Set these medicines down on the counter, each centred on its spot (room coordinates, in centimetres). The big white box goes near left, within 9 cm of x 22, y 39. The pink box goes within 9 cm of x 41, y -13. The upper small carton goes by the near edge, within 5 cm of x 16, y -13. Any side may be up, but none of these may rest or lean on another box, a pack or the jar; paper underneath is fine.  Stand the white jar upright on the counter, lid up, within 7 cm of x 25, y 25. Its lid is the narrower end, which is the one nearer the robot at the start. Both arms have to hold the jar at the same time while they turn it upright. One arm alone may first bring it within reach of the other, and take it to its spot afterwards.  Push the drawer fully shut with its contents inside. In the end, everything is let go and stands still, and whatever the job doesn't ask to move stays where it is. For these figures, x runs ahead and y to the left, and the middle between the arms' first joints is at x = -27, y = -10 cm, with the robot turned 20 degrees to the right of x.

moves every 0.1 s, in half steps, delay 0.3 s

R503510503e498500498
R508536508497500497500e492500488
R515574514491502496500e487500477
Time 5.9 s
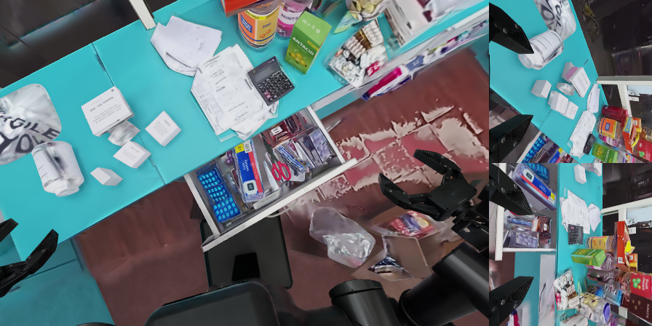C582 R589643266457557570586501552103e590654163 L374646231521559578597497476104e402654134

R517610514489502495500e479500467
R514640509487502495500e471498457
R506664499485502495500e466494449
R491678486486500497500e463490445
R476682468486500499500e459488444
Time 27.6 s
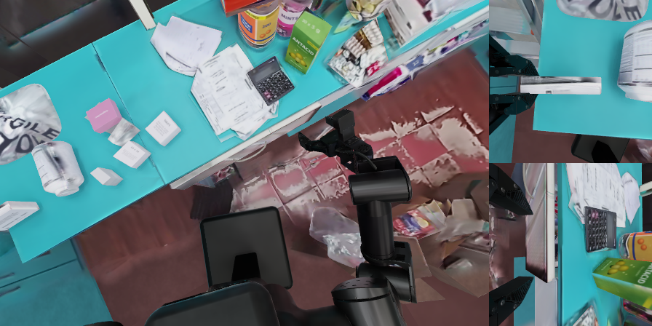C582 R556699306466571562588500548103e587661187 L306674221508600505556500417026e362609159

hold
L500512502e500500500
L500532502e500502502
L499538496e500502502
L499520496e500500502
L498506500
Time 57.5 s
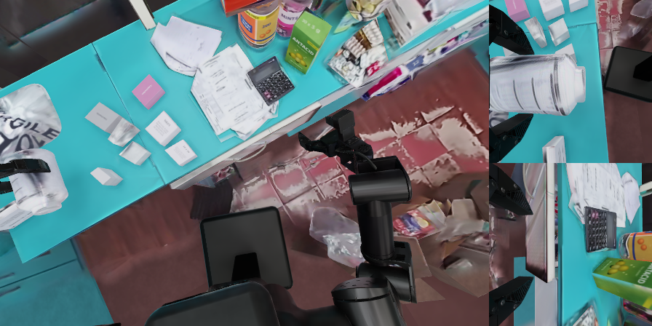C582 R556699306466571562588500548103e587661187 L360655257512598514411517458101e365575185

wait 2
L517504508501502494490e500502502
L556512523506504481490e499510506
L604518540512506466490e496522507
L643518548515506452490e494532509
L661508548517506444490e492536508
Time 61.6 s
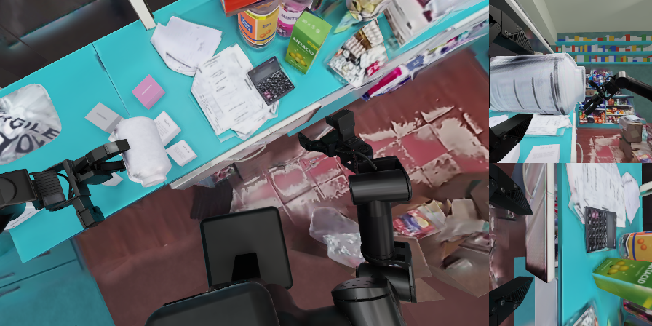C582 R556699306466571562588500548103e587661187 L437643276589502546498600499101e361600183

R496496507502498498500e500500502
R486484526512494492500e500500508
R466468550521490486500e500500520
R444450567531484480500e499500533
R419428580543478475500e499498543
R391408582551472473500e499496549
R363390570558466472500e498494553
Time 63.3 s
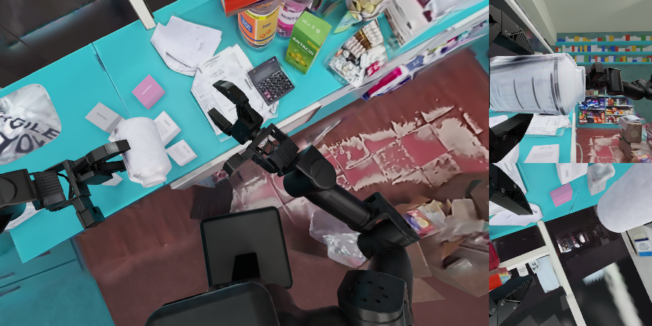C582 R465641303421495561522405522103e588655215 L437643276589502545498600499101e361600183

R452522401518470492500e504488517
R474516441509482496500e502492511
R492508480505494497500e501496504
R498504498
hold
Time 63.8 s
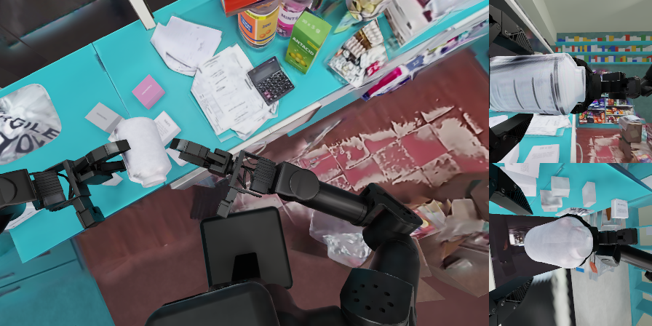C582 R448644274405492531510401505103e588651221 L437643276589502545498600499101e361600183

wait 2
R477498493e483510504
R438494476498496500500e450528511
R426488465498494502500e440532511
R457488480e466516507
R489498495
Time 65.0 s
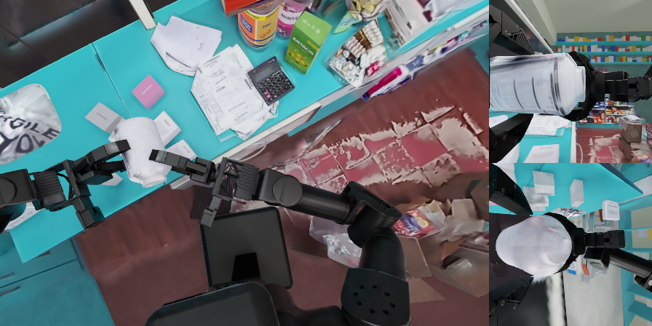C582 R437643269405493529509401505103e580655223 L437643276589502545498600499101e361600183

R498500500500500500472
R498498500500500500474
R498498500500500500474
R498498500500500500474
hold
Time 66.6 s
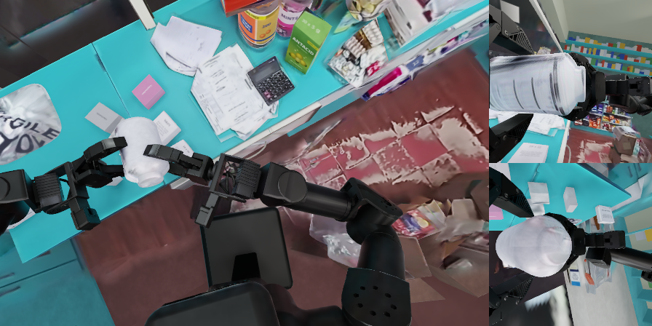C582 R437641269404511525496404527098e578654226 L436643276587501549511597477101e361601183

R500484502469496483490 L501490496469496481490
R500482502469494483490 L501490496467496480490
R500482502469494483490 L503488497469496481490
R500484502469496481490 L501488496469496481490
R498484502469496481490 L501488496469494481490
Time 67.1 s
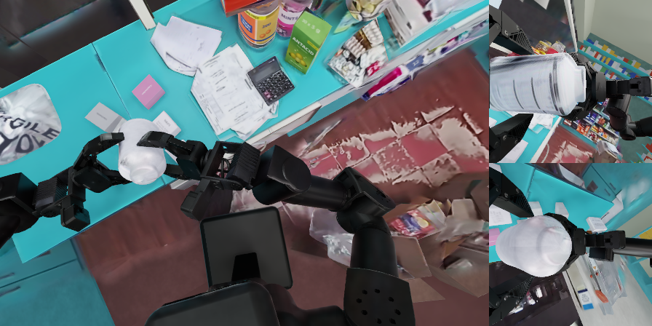C582 R437638269407534515479419554098e571652234 L437642276586502551528582450101e361601182

R497486503469494483490 L501488496469494481490
R498490502481496492490 L500488498482496488490
R500490502483496492490 L500488498484498488490
R500490502476496487490 L500488498479496485490
R497488503482496488490 L500486498483496486490
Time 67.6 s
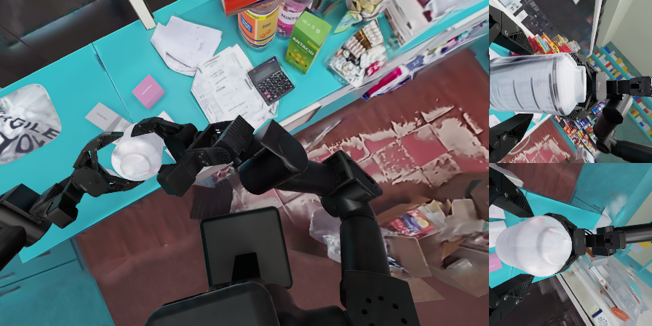C582 R437635270413549501466439572098e561646244 L437641275584504554541561432101e361603176

R497488503478496489490 L500486498481496485490
R499488504471496485490 L500488498471496483490
R497486503467496482490e469446538 L501484496469494481490
R497484503469496483490e471440539 L501480496472494479490
R497484503469496481490 L498480498471494481490
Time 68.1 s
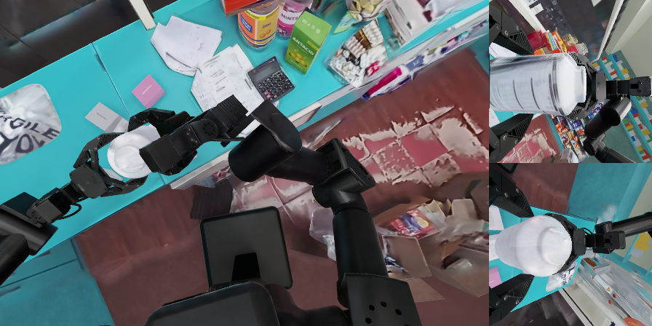C582 R437634270420558485457462582098e554639250 L438640274583506555549539422101e361604169

R495486505469496481490 L498480500469494481490
R495486505473496484490 L498480500473494482490
R495490503476496487490 L498482500477494485490
R496494501487498493490e493466513 L496486501488496491490
R496498501e506480508 L495490503
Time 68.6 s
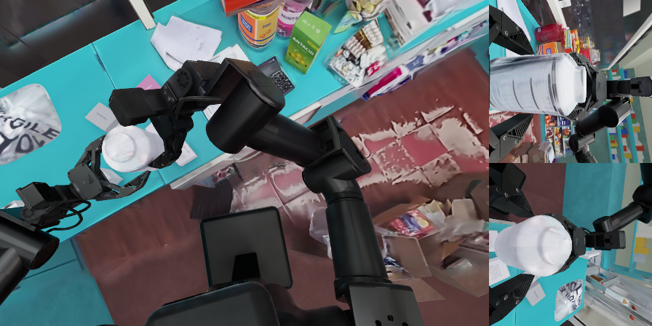C582 R437630271431564465450494587097e546627257 L439638273582509556556506417101e362606160

L497494503
L500494502
L500494502
L498494502
L498494502
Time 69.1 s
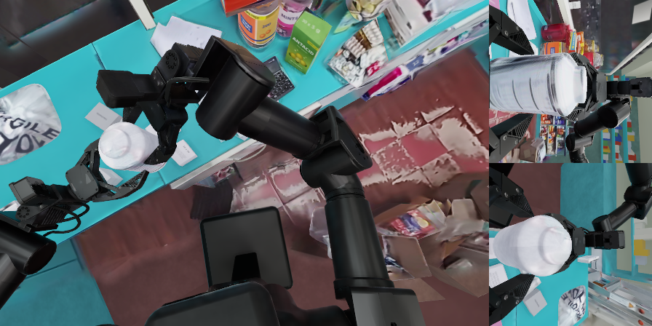C582 R436629271433563461449501586097e544622259 L438637272582509557557499418101e362606158

L500496502
L500496502
L500496502
L500496502
L500496502
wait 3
R502502500498500500514
R502502500498500500507
R502504498498500500506
L501512496
R504496501e515482507 L501512496
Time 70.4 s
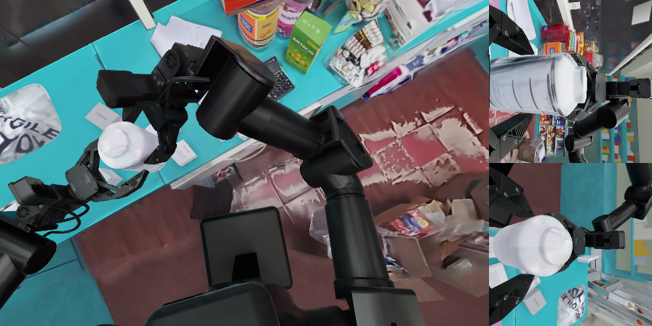C582 R436629271433563461449500586099e544622259 L438636273581508558558499418101e362606158

R503492503e517478508 L501510496
R510486510 L500508498
R512482511 L500506498
R514480511 L500504498
R511478513
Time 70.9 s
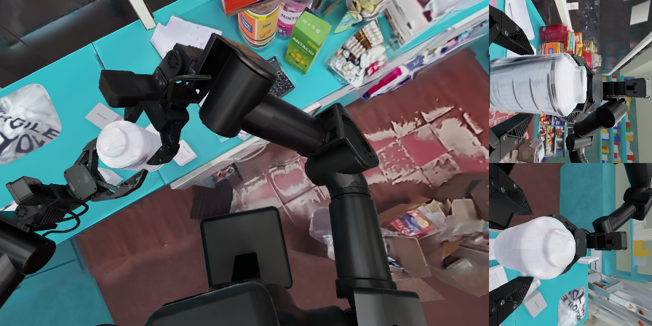C582 R437629271434563460449501586103e546619260 L438636273581508557558500418101e362606158

R511476513e515474507
R513476513e517472508
R515480518
R511482513
R512480511
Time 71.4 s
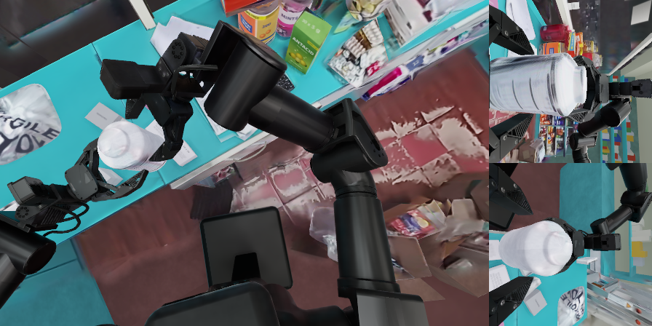C582 R440625273434563460449501586103e548616261 L438636273581508557558500418101e362606158

R514478511
R508482510
R503490507
R499494504
R500494502
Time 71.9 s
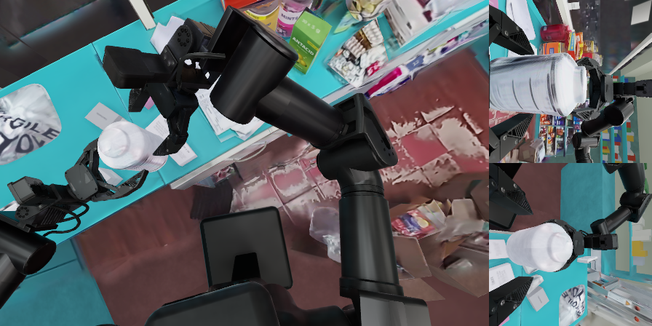C582 R443622274434563460449501586103e550613262 L438636273581508557558500418101e362606158

R500494502
R500494502
R500494502
hold
hold
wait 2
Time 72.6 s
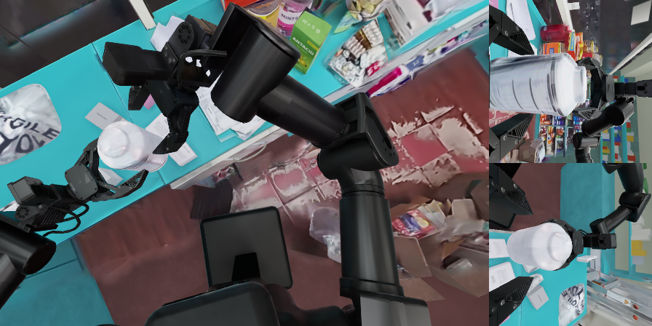C582 R443621275434563460449501586103e551613262 L438636273581508557558499418101e362607156

L487504505500494500490e502502492
L451512518500476500490e509510471
L401524531500456500490e517520444
L354536529500438500490e528528422
L314546518498424500490e541534407
L287554491496416499490e554538397
L279560461496412499490e566540398
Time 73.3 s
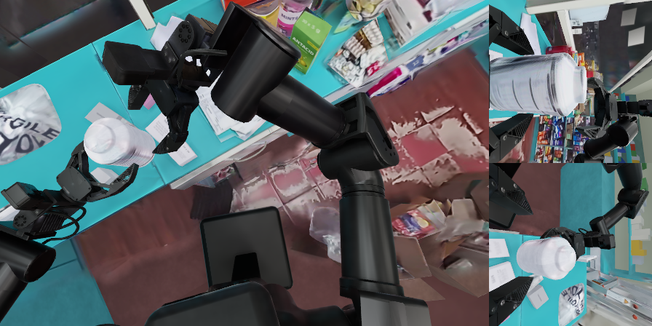C582 R443621275433563460449501586103e551613262 L420641278561509578579500438101e366610147

L286560432496414499490e572538406
L311560409494420499490e576534419
L346554402494432499490e570528434
L392540414496450499490e558522453
L438522445498470500490e537514473
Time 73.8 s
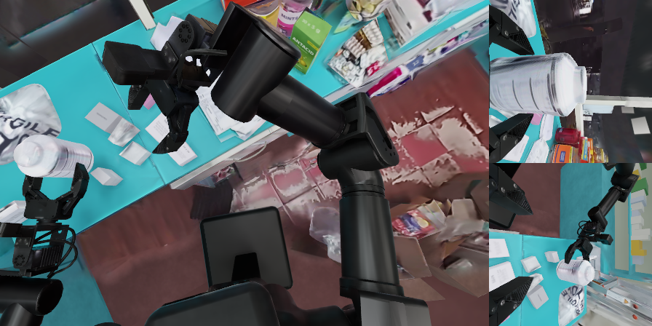C582 R443621275433563460449501586103e551613262 L365656267489513599599500511101e380618126

L476508478500488500490e515506489
L497498497
L500496500
L500496502
L500496502
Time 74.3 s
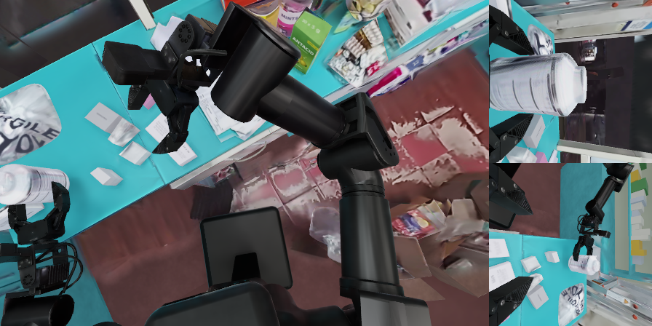C582 R443621275433563460449501586103e551613262 L351663255466516593594500535101e390623118

L500496502
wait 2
L496518499e501514504
L490566498502498500490e506542518
L495610497e508562528
L506600501498500498490e508554526
L505546505e505526513
L499508504
hold
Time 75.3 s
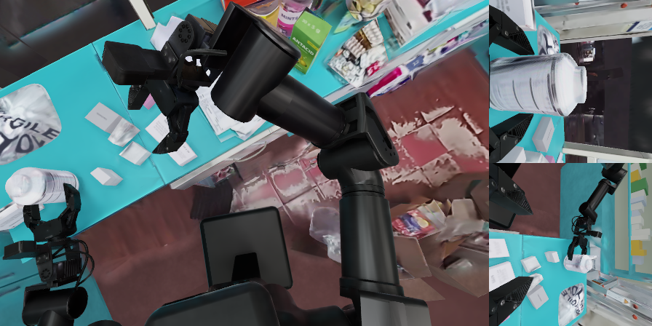C582 R443621275433563460449501586103e551613262 L351678254466515593594500535101e390630120

hold
hold
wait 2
L498502498500500500514
hold
hold
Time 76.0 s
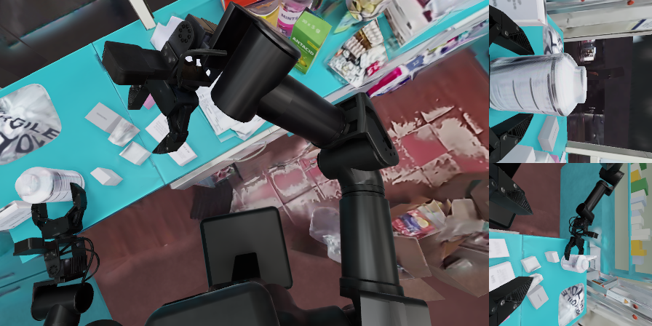C582 R443621275433563460449501586103e551613262 L351679255466515593594500535101e391632122

hold
L500500498
L501498496
L504490491
L505486487
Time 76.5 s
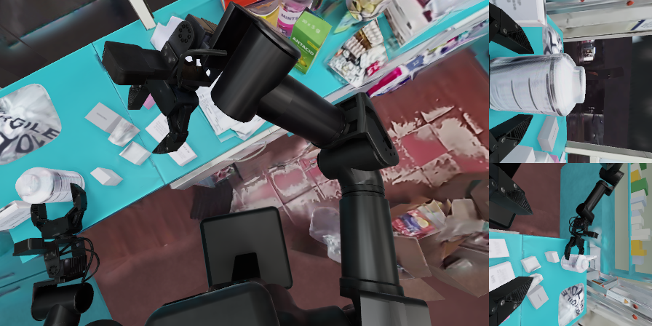C582 R443621275433563460449501586103e551613262 L351679255466514593594500535103e391632122

L506484483
L504484482
L504484482
L506484483
L506486483
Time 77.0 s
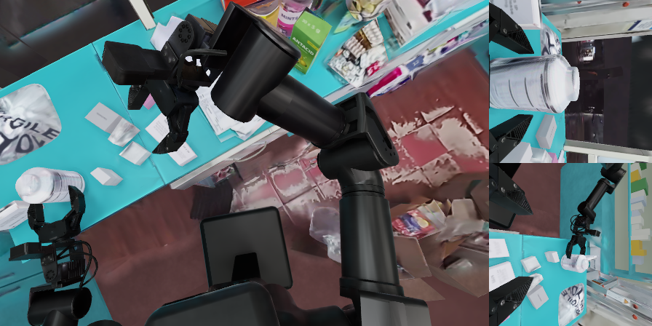C582 R443621275433563460449501586103e551613262 L352675253466514593594500534103e392629119

L504486482
L504484482
L505484485
L505484485
L506484483
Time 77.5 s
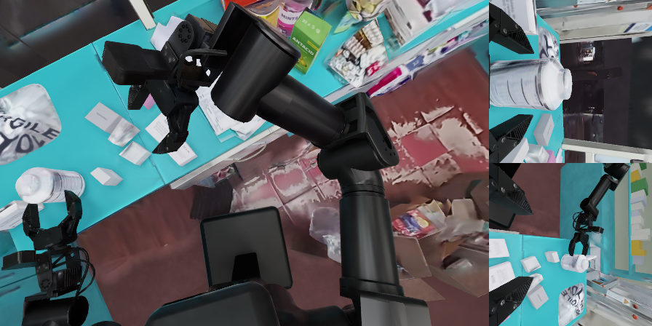C582 R443621275433563460449501586103e551613262 L353670248466514593594500535103e393624115

L506484483
L506486483
L502492490
L501498496
hold
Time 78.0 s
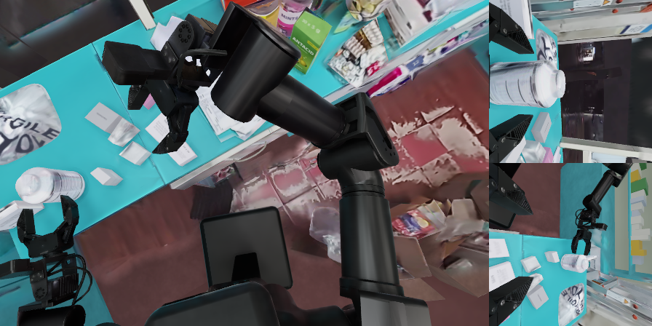C582 R443621275433563460449501586103e551613262 L354666245466514593594500534103e395621112

hold
hold
hold
hold
hold
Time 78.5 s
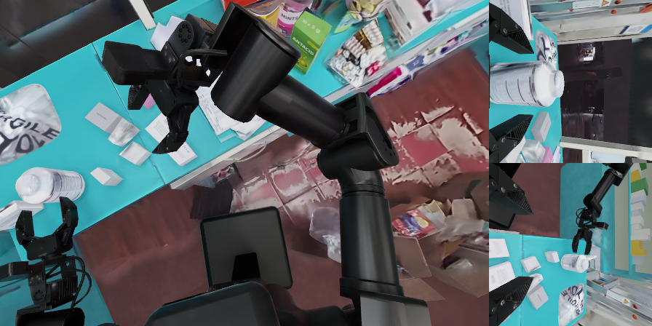C582 R443621275433563460449501586103e551613262 L355665245466514593594500535103e395619112

hold
hold
hold
hold
hold
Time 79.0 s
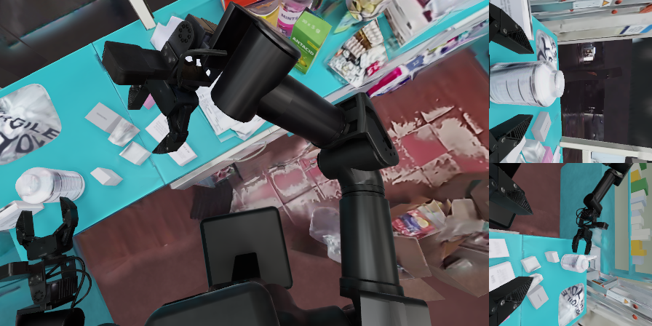C582 R443621275433563460449501586103e551613262 L355665244466514593594500535103e395619111

hold
hold
hold
hold
hold
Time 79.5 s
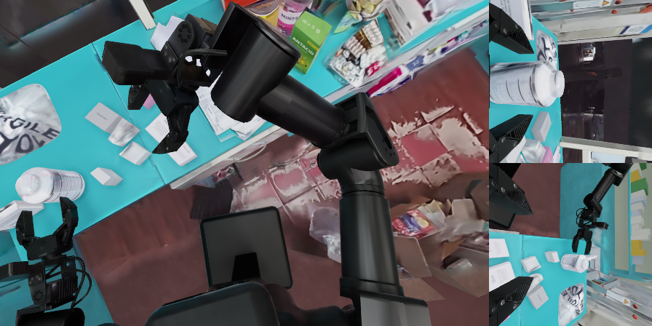C582 R443621275433563460449501586103e551613262 L355665244466514593594500535103e395619111

done
